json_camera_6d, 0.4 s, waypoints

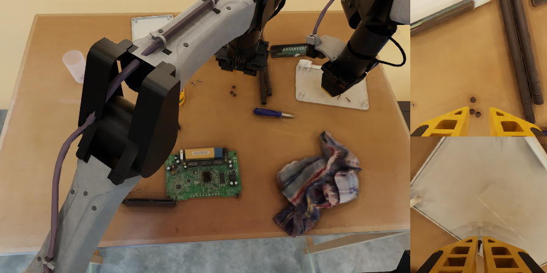R 290 -107 657, -3 44 90, 80 -53 28, 3. L 78 -150 638, 8 20 98, 96 24 -13, 16. Camera 562, 2 -44 -90
{"right": {"position": [0.290, -0.107, 0.657], "rotation": [-0.599, -0.727, 0.336, 0.800, -0.528, 0.285], "gripper": 0.003}, "left": {"position": [0.078, -0.150, 0.638], "rotation": [0.260, -0.951, 0.168, 0.962, 0.240, -0.131], "gripper": 0.016}}

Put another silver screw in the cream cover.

{"right": {"position": [0.294, -0.108, 0.658], "rotation": [-0.599, -0.723, 0.344, 0.800, -0.528, 0.284], "gripper": 0.000}, "left": {"position": [0.070, -0.129, 0.664], "rotation": [0.259, -0.936, 0.238, 0.965, 0.244, -0.094], "gripper": 0.017}}
